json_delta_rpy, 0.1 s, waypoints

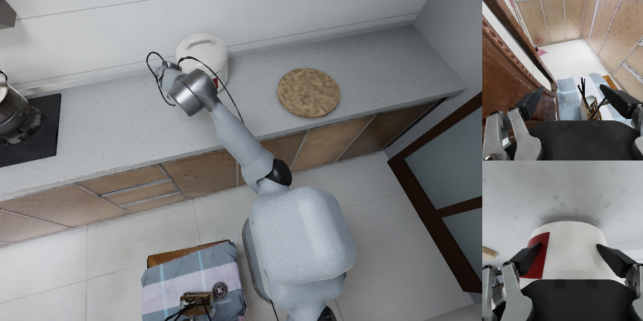R 195 -851 449, -32 -55 -77, 86 -51 0, 100. L 424 220 323, 81 -10 -58, -15 -99 -3, 100. Camera 147 25 1382, -9 -40 -91, -98 21 0

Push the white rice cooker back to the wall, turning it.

{"right": {"position": {"x": -8.7, "y": -4.8, "z": 8.9}, "rotation": {"roll": -1.3, "pitch": 1.1, "yaw": -0.7}}}
